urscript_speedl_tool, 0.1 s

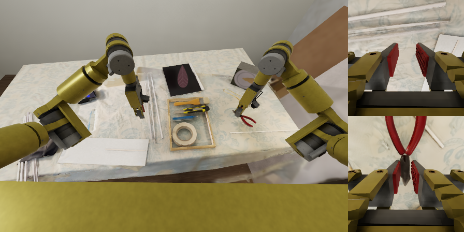R 336 611 418, 0 100 0, -73 0 -68, 17. L -162 571 393, 0 100 1, 8 1 -100, 29. Base. Head 0 55. Camera 684, -1 84 55, 100 1 0

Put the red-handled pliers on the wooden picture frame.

speedl(in_tool([-0.103, 0.252, 0.005, -0.04, 0.00, 0.97]), a=5) # right
rq_move(255) # right
speedl(in_tool([0.000, 0.000, 0.000, 0.00, 0.00, 0.00]), a=5) # left
rq_move(160) # left
set_base([0.000, 0.000, 0.00])
set_head([0.00, 0.00])
